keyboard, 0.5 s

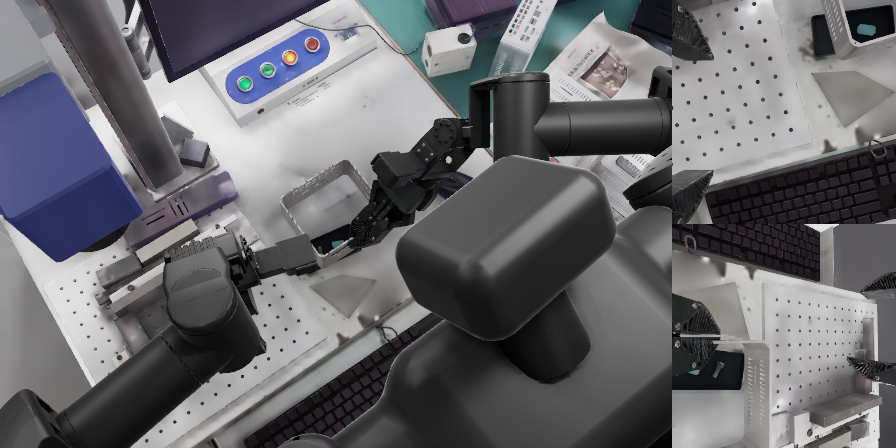R 32 1026 394, -57 72 -40, -57 1 82, 3. L -130 1012 258, 10 99 -3, 32 -6 -95, 95. Camera 1117, 0 93 38, 100 0 0

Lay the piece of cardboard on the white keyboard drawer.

R> a102 f4 s85 x3 L> a94 r46 s79 k2 q19 l3 z9
